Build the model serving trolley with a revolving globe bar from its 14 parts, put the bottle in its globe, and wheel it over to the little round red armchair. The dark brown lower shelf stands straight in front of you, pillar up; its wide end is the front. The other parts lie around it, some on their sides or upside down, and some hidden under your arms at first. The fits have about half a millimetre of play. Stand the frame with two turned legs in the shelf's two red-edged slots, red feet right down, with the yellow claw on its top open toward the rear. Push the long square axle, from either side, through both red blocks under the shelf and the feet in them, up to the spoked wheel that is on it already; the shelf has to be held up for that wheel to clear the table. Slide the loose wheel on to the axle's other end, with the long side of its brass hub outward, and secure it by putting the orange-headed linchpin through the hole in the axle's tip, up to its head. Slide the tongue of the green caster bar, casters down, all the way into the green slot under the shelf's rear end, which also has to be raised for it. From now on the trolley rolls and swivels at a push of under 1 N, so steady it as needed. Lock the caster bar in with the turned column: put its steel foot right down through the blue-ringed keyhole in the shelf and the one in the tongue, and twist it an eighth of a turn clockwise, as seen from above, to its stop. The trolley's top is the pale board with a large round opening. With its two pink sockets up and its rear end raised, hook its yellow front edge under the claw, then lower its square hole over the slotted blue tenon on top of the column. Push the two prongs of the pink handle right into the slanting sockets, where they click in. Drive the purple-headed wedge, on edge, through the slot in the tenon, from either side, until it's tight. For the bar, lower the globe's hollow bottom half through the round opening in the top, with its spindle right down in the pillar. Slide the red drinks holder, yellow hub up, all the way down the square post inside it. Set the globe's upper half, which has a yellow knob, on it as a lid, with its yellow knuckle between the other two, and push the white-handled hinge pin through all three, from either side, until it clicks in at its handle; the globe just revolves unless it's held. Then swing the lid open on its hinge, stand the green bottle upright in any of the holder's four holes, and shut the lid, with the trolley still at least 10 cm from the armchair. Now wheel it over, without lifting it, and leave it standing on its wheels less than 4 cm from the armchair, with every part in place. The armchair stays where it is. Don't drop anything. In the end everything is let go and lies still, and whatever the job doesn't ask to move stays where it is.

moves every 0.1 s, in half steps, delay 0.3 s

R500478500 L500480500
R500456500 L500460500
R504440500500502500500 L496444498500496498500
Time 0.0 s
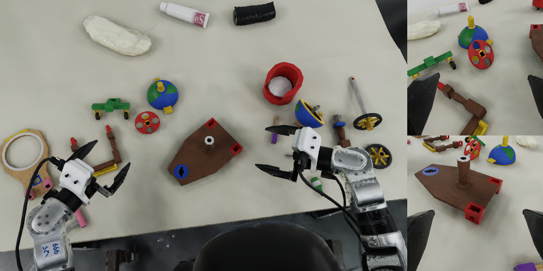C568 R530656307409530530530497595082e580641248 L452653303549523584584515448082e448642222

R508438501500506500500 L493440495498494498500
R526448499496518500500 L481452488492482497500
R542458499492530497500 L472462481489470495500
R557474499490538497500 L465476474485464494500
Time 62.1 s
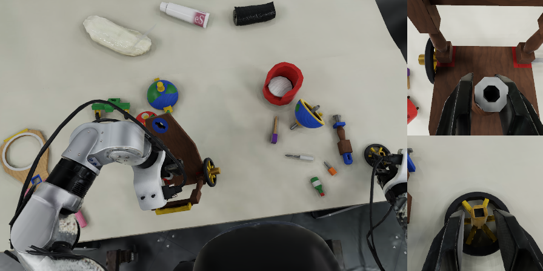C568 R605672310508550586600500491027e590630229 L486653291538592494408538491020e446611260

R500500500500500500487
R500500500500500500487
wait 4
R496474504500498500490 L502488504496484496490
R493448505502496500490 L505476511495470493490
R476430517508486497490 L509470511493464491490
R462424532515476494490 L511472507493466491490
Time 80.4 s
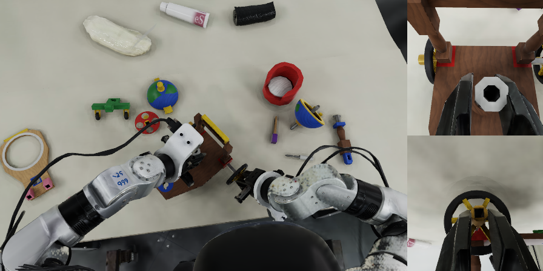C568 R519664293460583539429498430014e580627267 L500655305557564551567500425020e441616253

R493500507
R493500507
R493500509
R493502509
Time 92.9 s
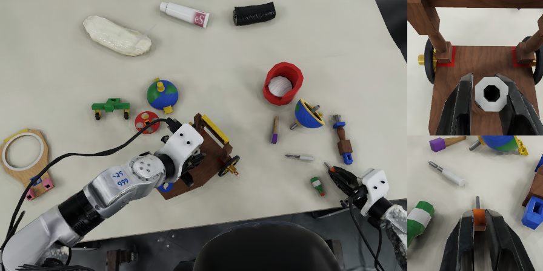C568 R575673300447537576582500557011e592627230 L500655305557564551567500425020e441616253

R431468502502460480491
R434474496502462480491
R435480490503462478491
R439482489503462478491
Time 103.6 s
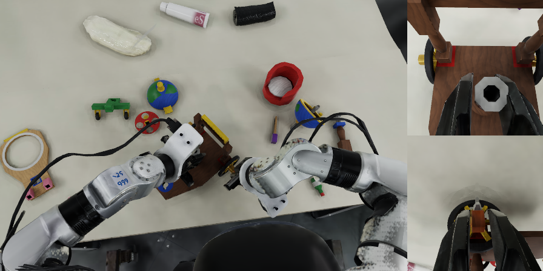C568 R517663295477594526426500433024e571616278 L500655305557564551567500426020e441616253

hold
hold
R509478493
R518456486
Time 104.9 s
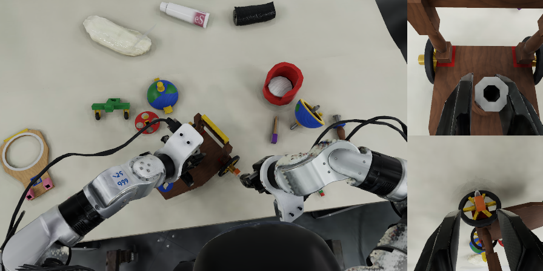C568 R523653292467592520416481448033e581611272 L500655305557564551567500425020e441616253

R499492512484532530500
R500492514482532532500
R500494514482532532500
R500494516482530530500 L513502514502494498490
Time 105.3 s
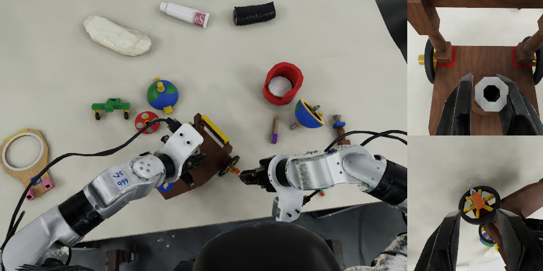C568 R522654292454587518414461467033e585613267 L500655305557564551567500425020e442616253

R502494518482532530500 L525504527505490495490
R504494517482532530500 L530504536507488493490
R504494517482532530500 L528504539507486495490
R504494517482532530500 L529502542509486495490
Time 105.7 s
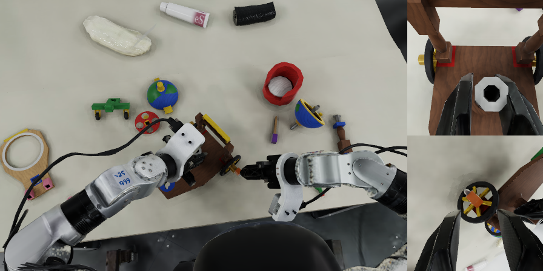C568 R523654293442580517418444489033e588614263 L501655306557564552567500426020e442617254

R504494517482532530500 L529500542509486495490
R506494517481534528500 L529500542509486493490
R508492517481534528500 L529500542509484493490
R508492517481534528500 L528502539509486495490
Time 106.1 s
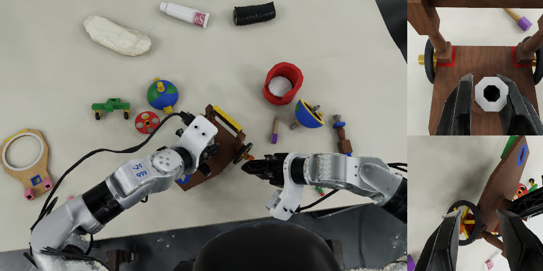C568 R523655295433571520429430511033e591615259 L508656312556559558572499431020e448622259

R508494517481532528500 L524504537509488495490
R506494517481532528500 L515510528506492499490
R508494515481532526500 L508514519506494499490
R509492513481534526500 L503516510
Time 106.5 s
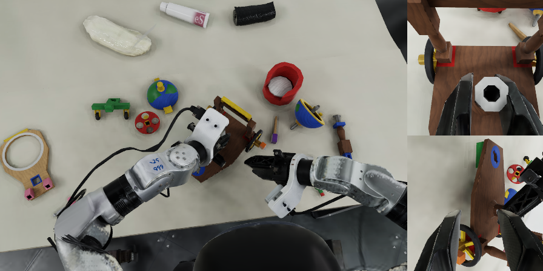C568 R524655297426562526446423533033e592616255 L514657319554555564578498437020e453626262

R507492513481532528500 L502512504
R507490511481532528500e505514478 L502506502
R507492511479532526500 L502506500
R507488511481534526500 L500506498
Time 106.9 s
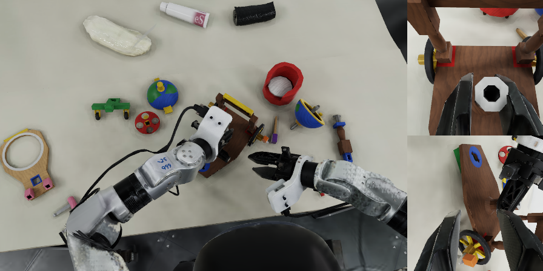C568 R525655299423554534467421552033e593617252 L515659322552553568580499440020e456628263

R505486513481534526500 L500506498
R505490509481534526507 L500506496500502502524
R505490509481532526507 L500506498500502502524
R507492507481532526507 L500506496498502502519
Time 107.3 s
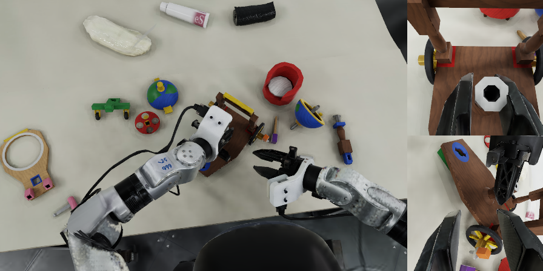C568 R527655300423548543491426566033e593619248 L515659322552552568580499440020e456628263

R507492507481534526500 L498506498
R505492505479534524505 L492486485
R505492505479534524500 L483466474
R506492503481534522500 L478444463
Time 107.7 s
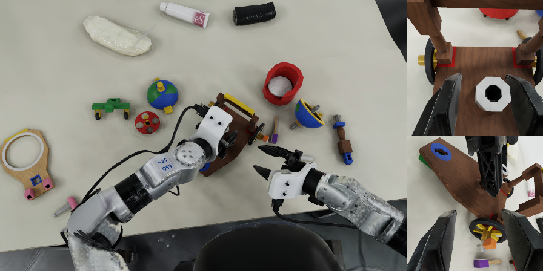C568 R528654302427542554516435574042e594621246 L515660322552552568580499440041e456628263

R506494503481534522500 L477436459
R506494501481536522500 L461448471496494498500
R508494501481536522500 L446462484494486497500e467486472
R506496499482534518500 L434480498494480499500e473492471
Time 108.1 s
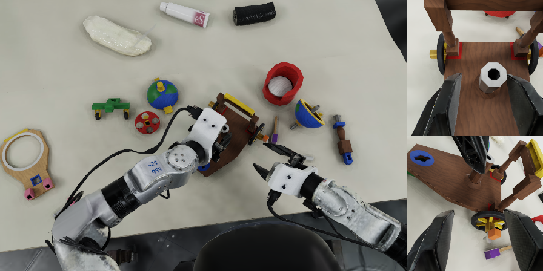C568 R529654303434539564541448575046e593624244 L510654318551553568580500440041e451625261

R506496499484530516500 L425490507494476501500
R504498496486524513500 L436492511496480502500
R504498498491522511500 L434500512494480499500
R502500496491522511500 L425504518492476499500
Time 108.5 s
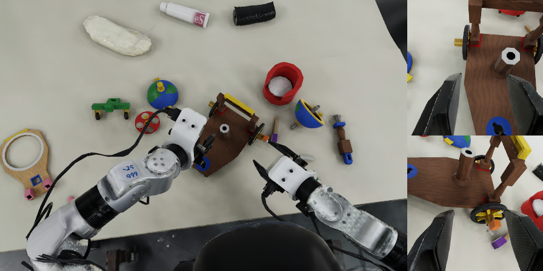C568 R530653304444539573563462568046e592628242 L500649316544555571585499448041e445622256

R502498498490522513500 L417506521492474501500
R500496496493514507500 L446502514496482500500
R500496496493516507500 L442506513496482500500
R500498496493520509500e491510509 L432508516494478497500
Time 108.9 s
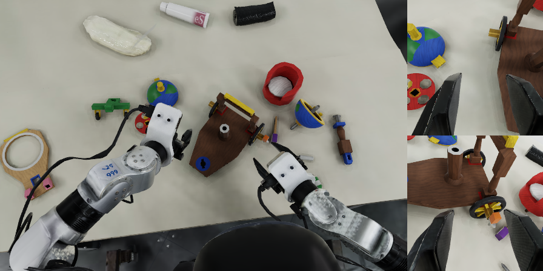C568 R531653304453540579575471560046e589632242 L487650318533559574591499459041e442619252

R500500496491522511500e489514509 L415506520494472497500
R499502494491514507500 L442504515496480498500
R499504492491514509500 L442506515496482498500
R501502494493520509500 L432508516496478498500
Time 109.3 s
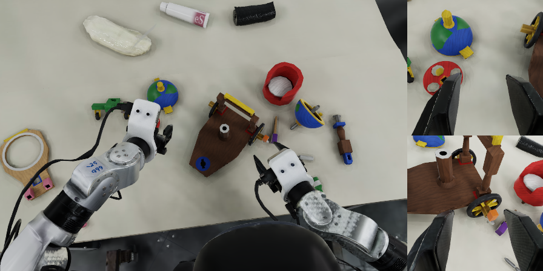C568 R532652305461541583583478550046e587635243 L476651321524561575596499471041e440618250

R500500496493524511500 L415510518494474499500
R498500496495516505500 L438506513496480500500
R482504500498512504500 L436508513496482502500
R465506506500514502500e456528535 L428512516496480502500
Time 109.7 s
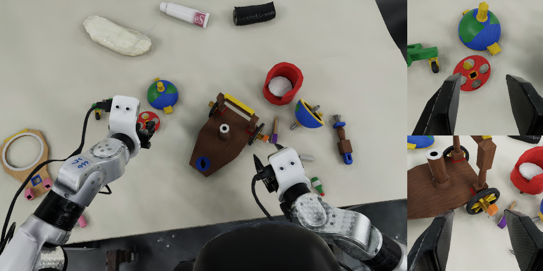C568 R532653304467543584589484543046e585637244 L467653323517563575598497480041e440617249

R453512509498516502500e441532541 L413518518496476502500
R470518501496512498500 L438516511496482502500
R462520502496514500500 L450528518496488504500
R455516509498518500500 L455536527496490504500
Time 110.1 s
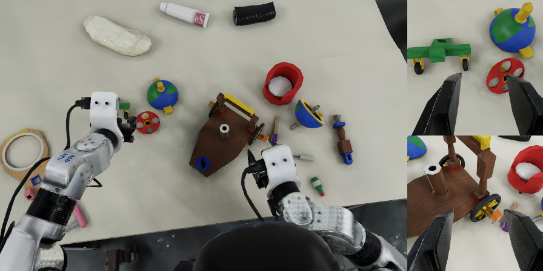C568 R528651307476541588594488531046e577643248 L454655326507566575600496494041e440617250

R452510511500516500500 L451538524493490505500
R466516512498514496500 L463522510495492505500
R468516514500510498500 L478508499498496504500
R468512514500508500500 L490500499
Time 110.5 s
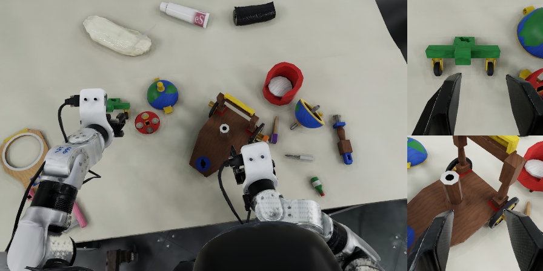C568 R520653308484542589597491522046e567647253 L447660330501568574600497501041e442618253

R477508509 L492500499
R481506508e474506497 L492500499
R483506508e478506495 L494498499
R485504510 L496498500
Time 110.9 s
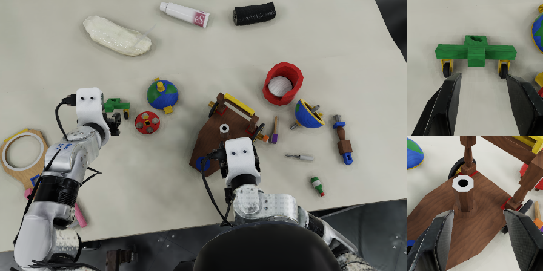C568 R515655311491543590598489515046e559649255 L444662331499569573600498503041e444619255

R489504511
R485502510
R483500510
R485500506
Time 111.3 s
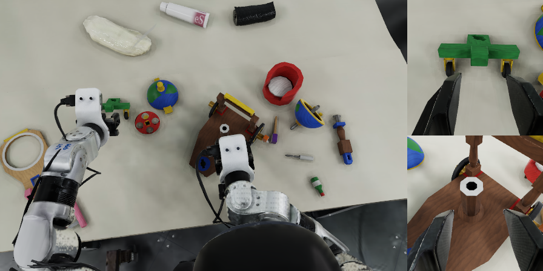C568 R513657313493543590598489514046e556649255 L444663331499569572600499503041e443619255

R488498501
R488496497
R488494497
R488494497
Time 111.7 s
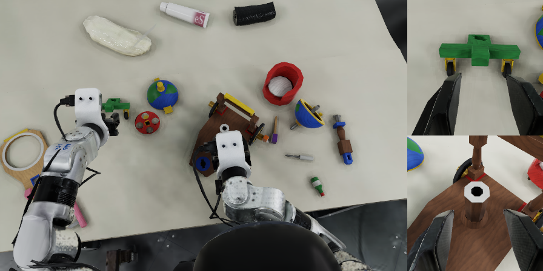C568 R512658315493544590598488513046e554649256 L443662331498569572600499503041e443619255

R490494497
R492496497
R494496497
R496496498
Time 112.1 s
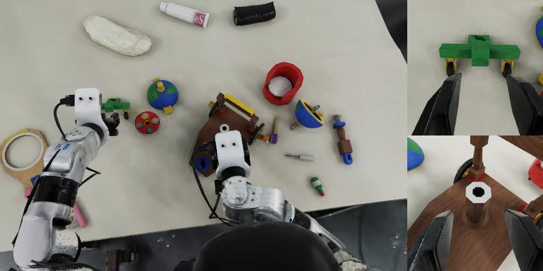C568 R512658315493543590598488513046e554649256 L443662331498569572600499503041e443619255

hold
hold
hold
hold
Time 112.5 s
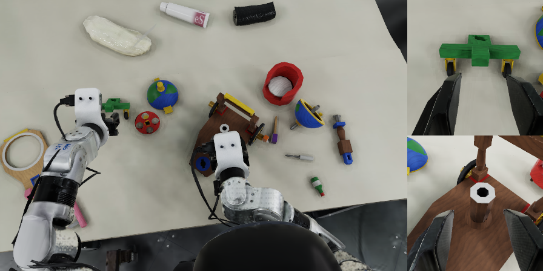C568 R511658315492543590598489514046e554649256 L443662331498569572600499503041e443619255

R503504510502500500500 L497508512
R504508519502502502500 L494514519496500502500
R505510525 L490520521
R508510519500502500500 L489520511494500503500
R508508519 L489520505
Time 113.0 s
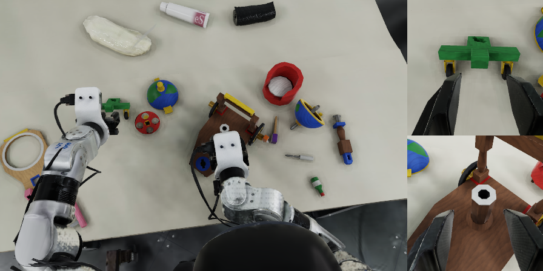C568 R510658316491542590598490515046e554649257 L443662332499569573600498503041e444619256

R508508519 L495516507
R508510521 L499514510
R508508517 L499512508
R508508517 L500510502
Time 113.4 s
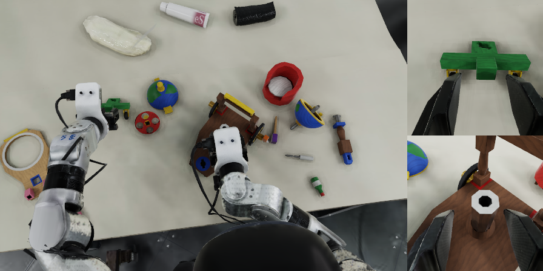C568 R510659318490542590598490515046e554649257 L442665335498570571600499504041e448619260

R506506519 L502506500
R508506515 L504504500500502502495
R509504509 L504506498500502502495
R507502505 L504504498
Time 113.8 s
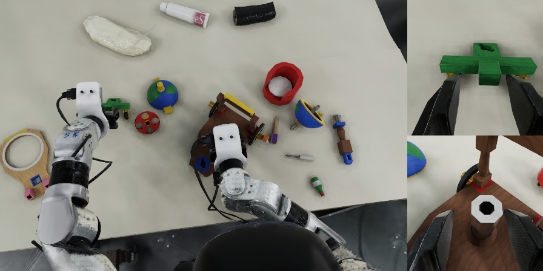C568 R510660320490542590598490515046e554648258 L441666336498570571600499504041e450619262

R507502505 L504506498
R507502505 L502504498
R507502505 L502504498
R505500505500502500493 L502502498498500500490
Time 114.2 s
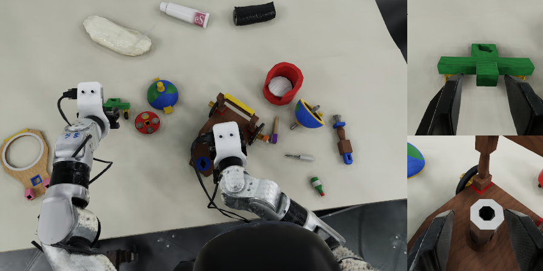C568 R510661322490542590598490515046e554648259 L442666336498570572600500503039e450619262

R504500502500502500493 L500502500498500500490
R502500502502502500495 L500502500498500500494
hold
hold
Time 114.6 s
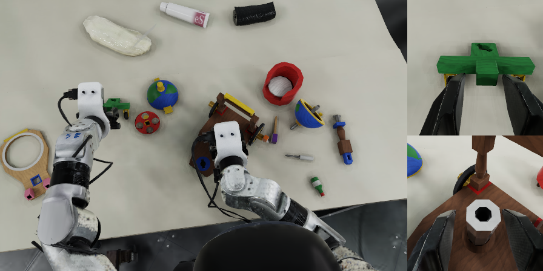C568 R511661322491542590599490514042e554648259 L442667336498570571600500503033e450619262

hold
hold
R498502498498498500492
R500502498498498500492
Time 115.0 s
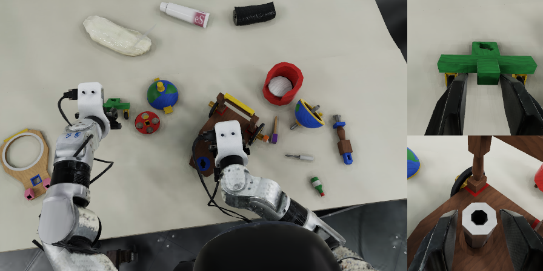C568 R511661323492541591599490513039e554648259 L442667336497570571600500503030e450619262

hold
hold
hold
hold
R500498500500500500470 L500500500500500500471
